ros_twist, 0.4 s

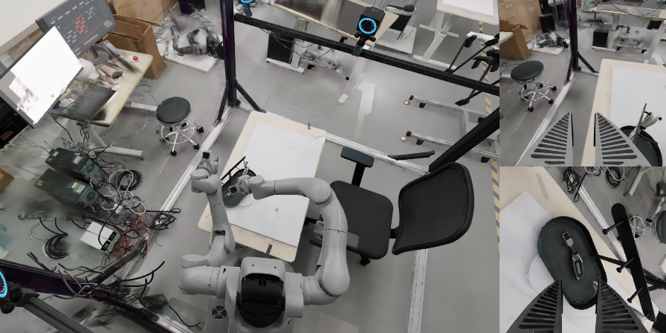R 562 122 163, 40 22 -89, 79 40 46, 56. L 663 284 270, 77 -2 -64, -3 -100 0, 35. Camera -101 41 1500, 51 3 -86, 8 -100 2

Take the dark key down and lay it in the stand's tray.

right_twist: {linear: {x: -0.002, y: 0.001, z: 0.000}, angular: {x: 0.00, y: 0.00, z: 0.01}}
right_gripper: {position: 0.056}
left_twist: {linear: {x: 0.000, y: 0.000, z: 0.000}, angular: {x: 0.00, y: 0.00, z: 0.00}}
left_gripper: {position: 0.036}
